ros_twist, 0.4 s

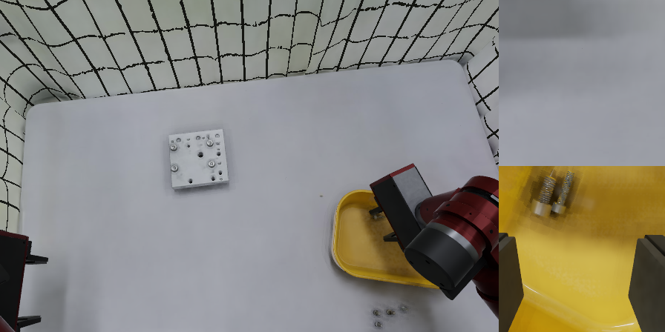R 455 -169 73, 6 1 -100, -93 -35 -6, 44. L 378 433 132, 0 0 -100, 100 -2 0, 78. Camera 376 111 720, 30 -5 -95, -7 -100 3

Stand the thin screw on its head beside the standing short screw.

right_twist: {linear: {x: 0.003, y: -0.001, z: -0.006}, angular: {x: 0.01, y: 0.12, z: -0.03}}
right_gripper: {position: 0.044}
left_twist: {linear: {x: 0.000, y: 0.000, z: 0.000}, angular: {x: 0.00, y: 0.00, z: 0.00}}
left_gripper: {position: 0.078}
